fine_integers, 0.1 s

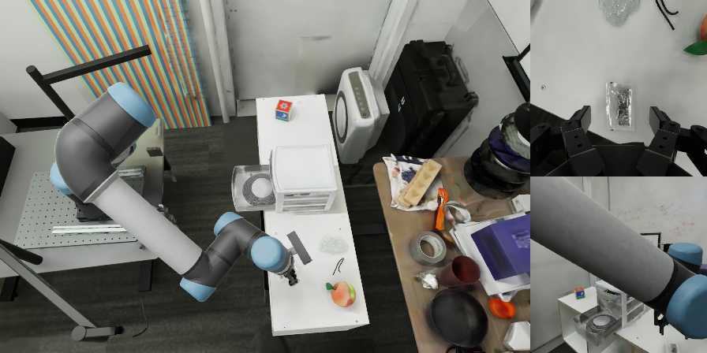R 646 -295 74, 21 10 -97, 41 -91 -1, 66. Camera 573 -531 1134, 2 46 -89, 100 -7 -1
64601,-29516,7379,-29972,-6384,-3594,6567

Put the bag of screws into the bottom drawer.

64664,-29316,5220,-29974,-6375,-3611,6606
